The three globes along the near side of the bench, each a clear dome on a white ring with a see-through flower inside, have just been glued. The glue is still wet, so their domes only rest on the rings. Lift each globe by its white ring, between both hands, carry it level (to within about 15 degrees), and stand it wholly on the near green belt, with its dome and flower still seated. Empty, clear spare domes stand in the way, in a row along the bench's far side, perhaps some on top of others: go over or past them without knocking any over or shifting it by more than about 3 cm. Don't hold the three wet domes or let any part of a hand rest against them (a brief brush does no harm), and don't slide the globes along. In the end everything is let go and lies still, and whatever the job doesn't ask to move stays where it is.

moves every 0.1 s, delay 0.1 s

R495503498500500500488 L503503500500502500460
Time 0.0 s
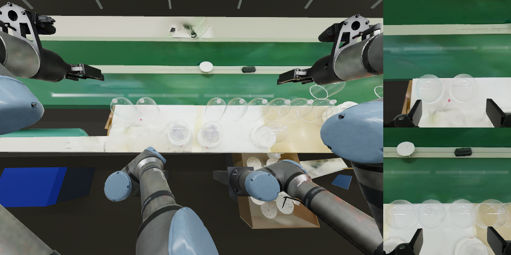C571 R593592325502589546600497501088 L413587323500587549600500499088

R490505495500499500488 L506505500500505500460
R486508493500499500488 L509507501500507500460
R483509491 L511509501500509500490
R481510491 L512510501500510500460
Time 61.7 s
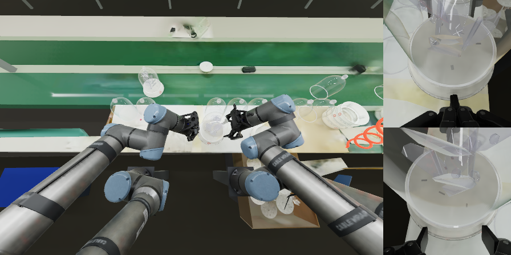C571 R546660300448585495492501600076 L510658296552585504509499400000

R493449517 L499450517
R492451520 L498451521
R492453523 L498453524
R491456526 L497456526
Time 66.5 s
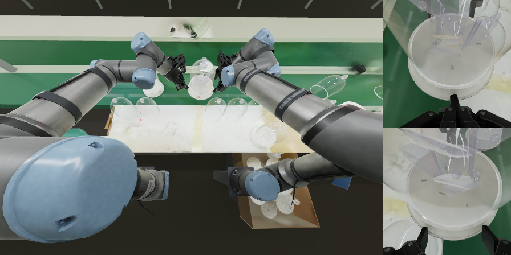C571 R531648364448585495492501600076 L495646360552585504509499400000

R491512518 L500513519
R492513518 L500513519
R492513518 L501513518
R492513517 L501514518
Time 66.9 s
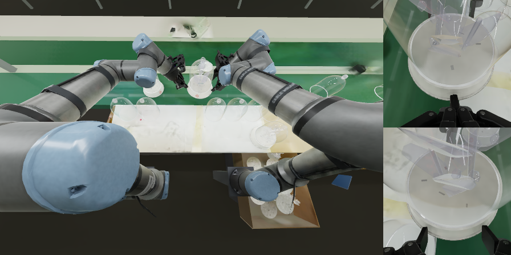C571 R530652368448585495492501600076 L494650365552585504509499400000

R492514517 L501514518
R492514517 L501515517
R492514516 L501515517
R492515516 L501515517
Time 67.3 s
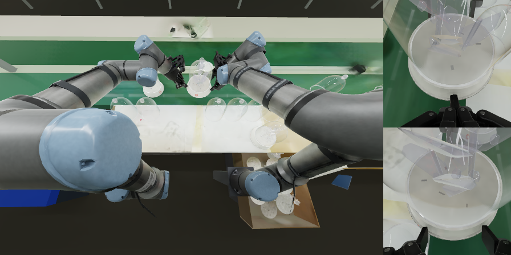C571 R529656373448585495492501600076 L494654369552585504509499400000

R492515515 L501516516
R492516515 L501516516
R492516515 L501516515
R492516514 L501517515
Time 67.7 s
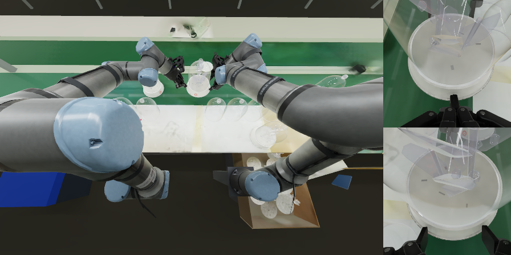C571 R529660376448585495492501600076 L493658373552585504509499400000

R492517514 L501517514
R492517513 L501518514
R492517513 L501518514
R492518512 L502518513
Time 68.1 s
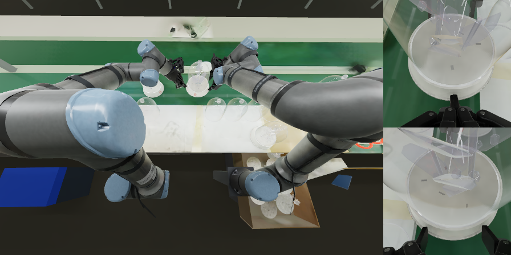C571 R528665380448585495492501600076 L492663376552585504509499400000

R493518512 L502519513
R493518511 L502519512
R493519511 L502519512
R493519510 L502520511
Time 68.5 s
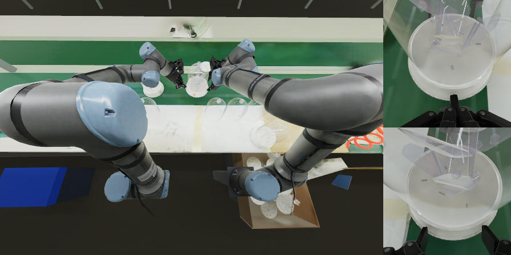C571 R527670382448585495492501600076 L491668379552585504509499400000

R493519509 L502520510
R493520508 L503520509
R493519508 L503520508
R494514506 L503515507
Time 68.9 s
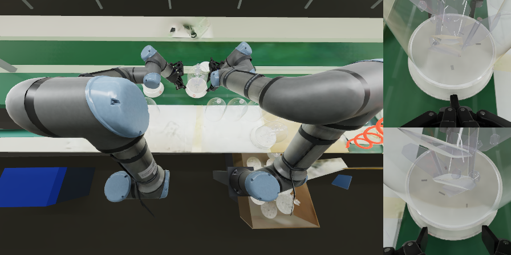C571 R527676385448585495492501600076 L491674381552585504509499400000

R494513505 L503514506
R494512504 L504513505
R495512503 L504513504
R495512503 L504512504
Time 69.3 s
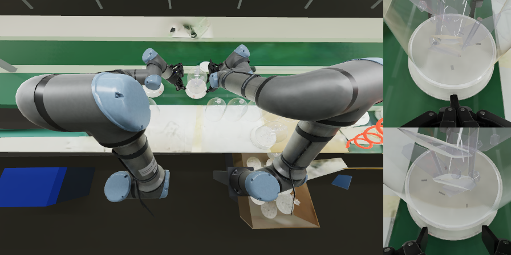C571 R526680386448585495492501600076 L490678382552585504509499400000

R495511502 L504512503
R495510502 L504511503
R495509502 L504510502
R495508501 L504509502
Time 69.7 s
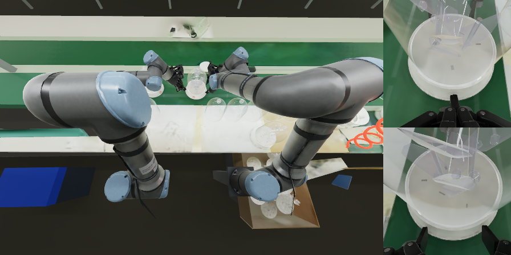C571 R526683387448585495492501600076 L490681383552585504509499400000

R495507501 L504508501
R495506500 L504507501
R495506500 L504506501
R495505500 L504506500
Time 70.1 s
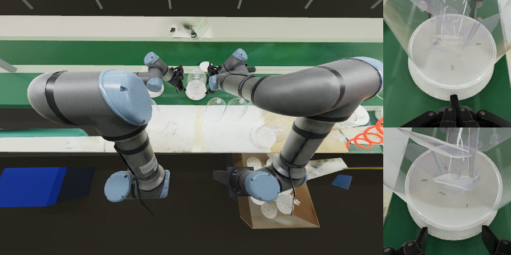C571 R526685387448585495492501600076 L490683383552585504509499400000

R495504499 L504505500
R495504499 L504505500
R495503499 L504504500
R495503499 L504504500
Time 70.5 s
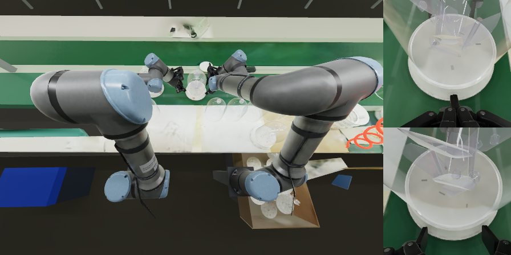C571 R526687387448585495492501600076 L490685383552585504509499400000

R495502499 L504503500
R495502499 L504503500
R495502499 L504503500
R496502499 L504503499
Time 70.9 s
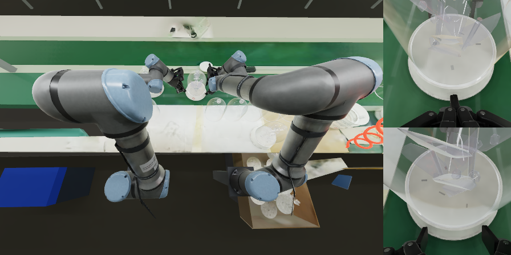C571 R526688387448585495492501600076 L490686384552585504509499400000

R496502499 L504502499
R496501499 L504502499
R497501499 L503502499
R497501499 L503502499
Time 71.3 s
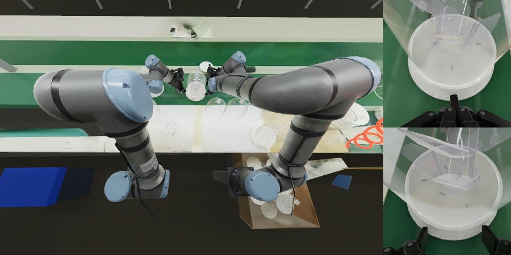C571 R526689387448585495492501600076 L490687384552585504509499400000

R498501499 L502502499
R498501499 L502502500
R498500499 L502501500
R498500499 L502501500
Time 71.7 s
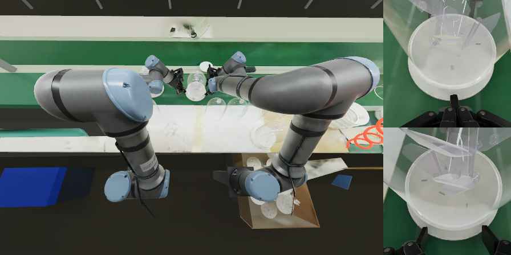C571 R526689387447585495492501600076 L490687383552585504509499400000

R498500499 L503500500
R498500499 L503500500
R498500499 L503500500
R498500499 L503500500
R498500499 L503500500
R501500499 L499500500
R505500499 L496500499
R509500499 L492499499
R513499499 L489499499
R512497500 L489497499
R509495500 L492494500
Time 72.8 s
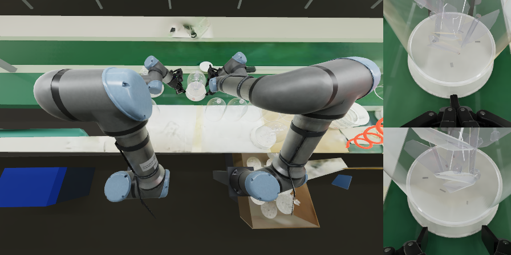C571 R528689387447585495491501600076 L488687383553585504509499400000

R506489500 L495489500
R503483501 L497485500
R502475501 L499477501
R501468501 L499470501
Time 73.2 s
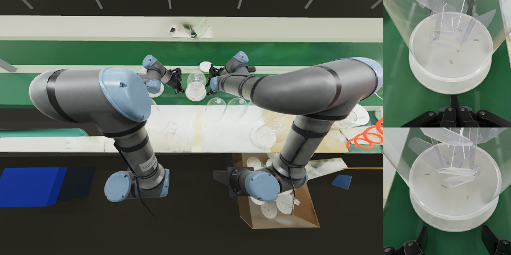C571 R529687387447585494491501600076 L487685383553585504509499400000

R501458501 L500459502
R501451501 L500451502
R503440499 L502440500
R506432497 L504432497
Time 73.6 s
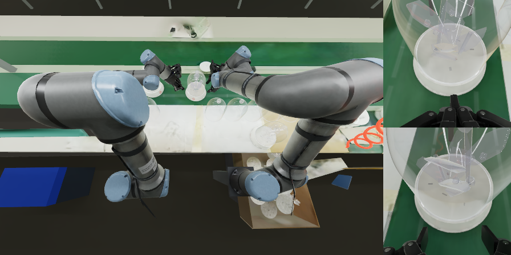C571 R529678387447585494491501600076 L487676383553585504509499400000

R512426491 L510426492
R518423487 L515424488
R524423481 L521424482
R529424478 L526425479
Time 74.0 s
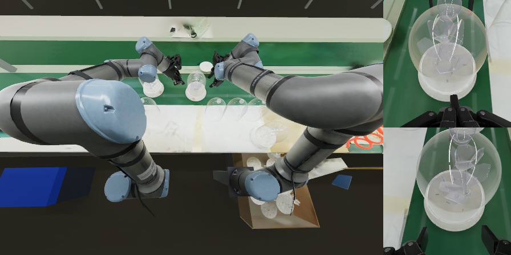C571 R532661385447585494491501600076 L490659381553585504509499400000

R534428473 L530429474
R538431470 L534432471
R538441470 L534441471
R537449471 L533449472
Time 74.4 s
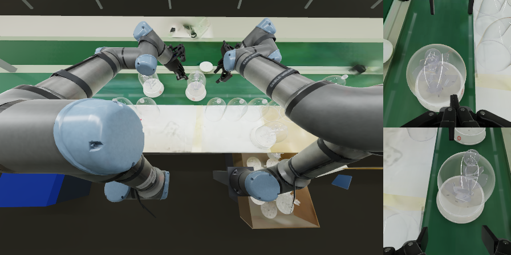C571 R540644378447585494491501600076 L497642375553585504509499400000

R535458472 L531458474
R534464472 L530464474
R530472475 L526471478
R526477478 L523477481
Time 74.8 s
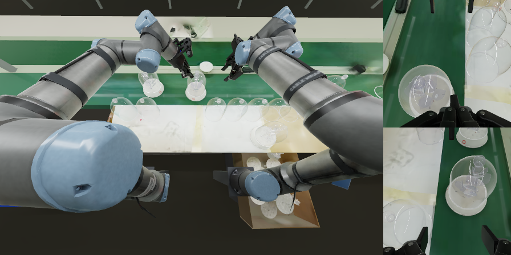C571 R548634372447585495491501600076 L505633368553585504509499400000

R523482481 L519481483
R520485483 L517484485
R519487484 L516486486
R519488485 L516488486
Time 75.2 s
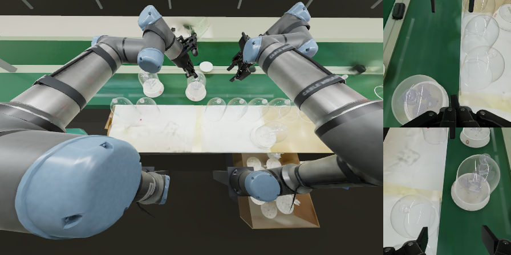C571 R553630368447585495491501600076 L510629364553585504509499400000

R519488485501501500500 L516489486
R519489485 L516490486
R519490485 L516490486
R519490485 L517491486
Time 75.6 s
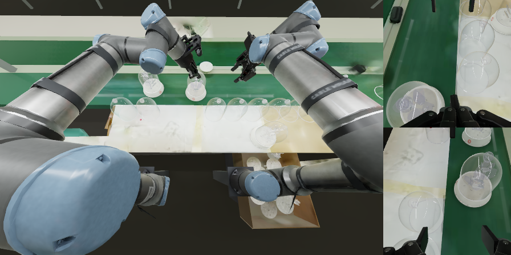C571 R558628364447585495492500600076 L513626361553585504509499400000

R519491484 L517491486
R519491484 L517492486500501500500
R519492484 L517492485
R520493484 L517493485
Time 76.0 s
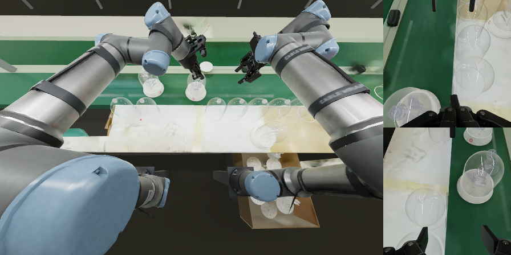C571 R562626361447585496492500600076 L518624358553585504508499400000

R520493484 L517493485
R520493484 L516494485
R520494484500501500500 L516494485
R520494484 L517495485
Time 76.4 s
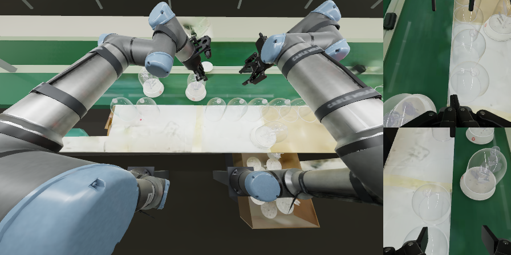C571 R567625357447585496492500600076 L522623354553585503508499400000

R520495484 L517495485501501500500
R520495484 L517495485
R520496484 L517496485
R520496483 L517496485
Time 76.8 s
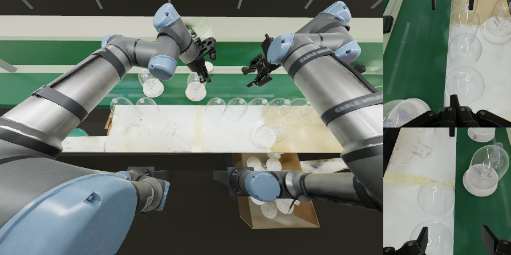C571 R571624353447585496493500600076 L526622351553585503507499400000

R520496483 L517496485
R520496483 L517497485
R520497484500501500500 L517497485
R520497484 L517498485
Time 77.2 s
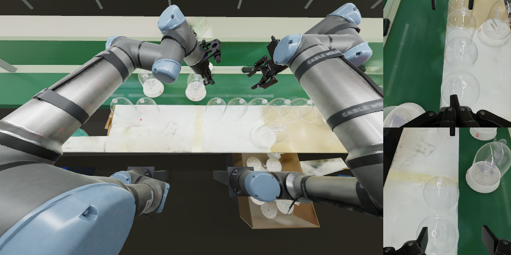C571 R576623350447585496493500600076 L530622347553585503507500400000

R520498484 L517498485
R520498483 L517498485500501500500
R520499483 L517499485
R520499483 L517499485
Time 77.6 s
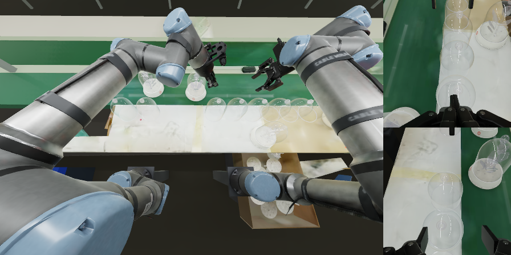C571 R581623346447585496494500600076 L534621344553585503506499400000

R520499483 L518499485
R519499484500501500500 L517499485
R519500484 L517500485
R519500484 L517500485
